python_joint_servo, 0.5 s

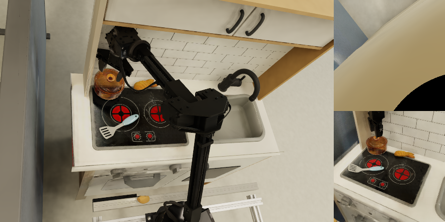R joints 17 34 -14 -2 69 51, 402 119 154, 2 -1 -100, -55 -83 0, 44. Camera -3 249 765, 40 -37 -84, -15 -93 34
arm.servo_j([0.294, 0.595, -0.243, -0.028, 1.204, 0.889])
arm.gripper.move(0.044)

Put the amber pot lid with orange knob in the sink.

arm.servo_j([0.294, 0.603, -0.235, -0.014, 1.196, 0.899])
